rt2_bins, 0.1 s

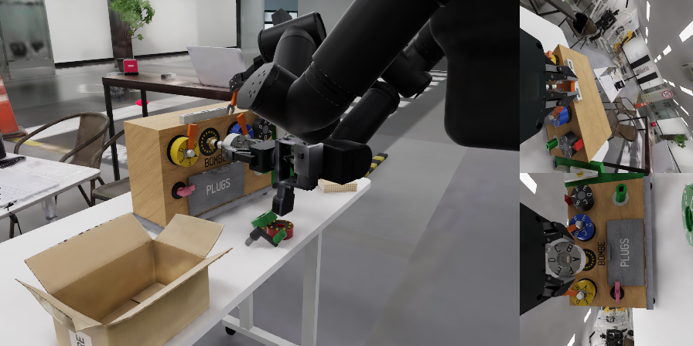R 492 20 218, 100 -9 1, 9 100 -1, 66. L 520 -33 352, 91 7 -41, -10 -92 -37, 22. Camera -128 780 500, 55 -76 -33, -81 -58 0

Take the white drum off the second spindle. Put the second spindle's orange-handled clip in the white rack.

0 118 128 129 128 128 128 195 133 131 135 119 130 127 255
